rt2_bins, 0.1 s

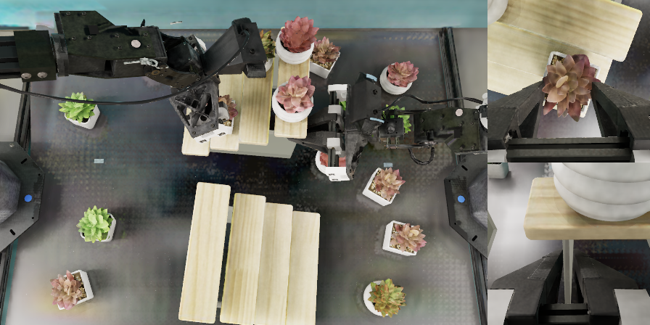R 97 -77 125, 7 92 -38, 100 -7 1, 7. L 128 51 164, 9 -35 -93, -97 -26 0, 40. Camera -166 21 811, 29 -2 -96, 1 -100 2

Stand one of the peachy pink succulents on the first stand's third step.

0 128 128 128 128 128 128 255 128 127 126 128 128 128 255
